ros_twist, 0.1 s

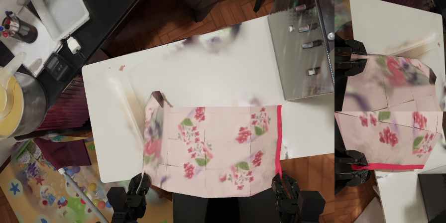R 82 -193 61, 47 8 -88, 0 -100 -9, 9. L 53 291 59, 48 4 -88, 9 -100 0, 9. Camera 302 -14 884, 0 24 -97, -1 -97 -24

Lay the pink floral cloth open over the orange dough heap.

right_twist: {linear: {x: -0.014, y: 0.005, z: -0.007}, angular: {x: 0.00, y: 0.00, z: 0.00}}
right_gripper: {position: 0.000}
left_twist: {linear: {x: -0.013, y: -0.007, z: -0.007}, angular: {x: 0.00, y: 0.00, z: 0.00}}
left_gripper: {position: 0.000}
